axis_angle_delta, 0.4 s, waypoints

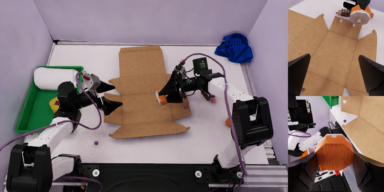R 288 -68 178, 2 94 -34, 1 -34 -94, 62. L 281 134 195, 43 -90 -4, -90 -43 10, 93. Camera -178 9 943, 52 1 -85, 1 -100 0

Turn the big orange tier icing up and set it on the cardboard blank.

right position: 1.0 5.0 3.3; rotation: 0.99 0.07 0.11 13.5; gripper: 2.2
left position: -0.3 -2.3 1.8; rotation: -0.52 -0.64 -0.57 11.0
